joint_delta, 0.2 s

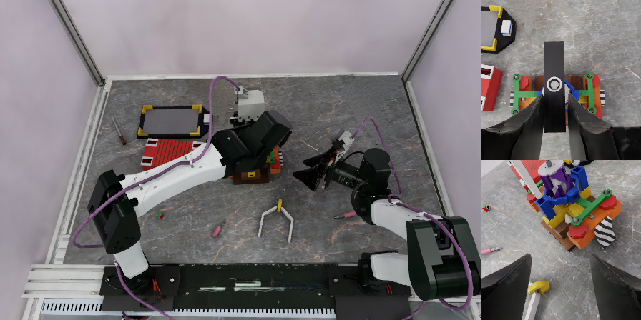R joints 6 73 18 43 -52 11, 279 -139 141, 53 84 -12, 78 -53 -34, 59. L joints -56 99 88 -34 -50 -40, 337 8 233, 89 6 -46, 8 -100 2, 21. Camera -172 6 956, 50 3 -86, 1 -100 -3

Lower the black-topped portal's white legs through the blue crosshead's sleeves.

R500501500500500500501 L495509496503501498487
